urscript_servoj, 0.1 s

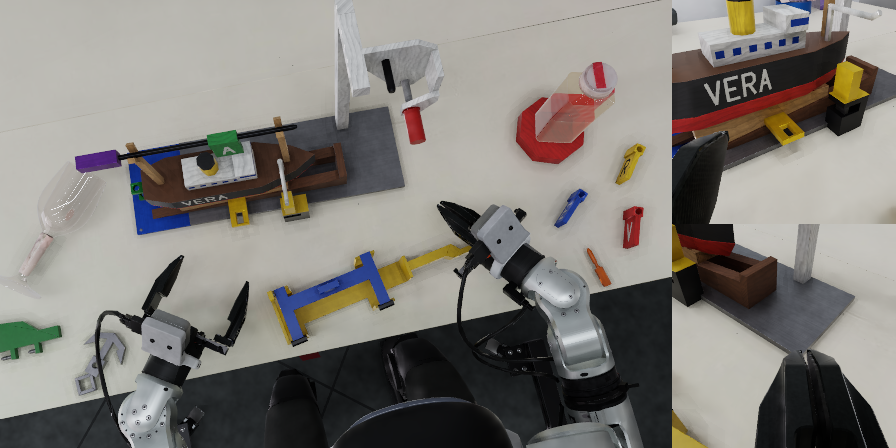R joints 5 -27 -6 -28 16 25 33, 281 -130 83, 78 55 -30, 59 -80 5, 0. L joints 15 25 16 -20 -26 4 -41, 251 171 95, 82 -55 -12, -55 -83 4, 82. Camera 142 39 844, 19 -4 -98, -19 -98 0
servoj([0.0860, -0.4696, -0.1010, -0.4887, 0.2724, 0.4320, 0.5688]) # right
rq_move(255) # right
servoj([0.2656, 0.4372, 0.2708, -0.3507, -0.4459, 0.0777, -0.7224]) # left
rq_move(0) # left

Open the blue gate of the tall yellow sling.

servoj([0.0841, -0.5824, -0.1179, -0.4717, 0.3075, 0.3935, 0.7287]) # right
servoj([0.2417, 0.5295, 0.3010, -0.1830, -0.4646, -0.0744, -0.9587]) # left
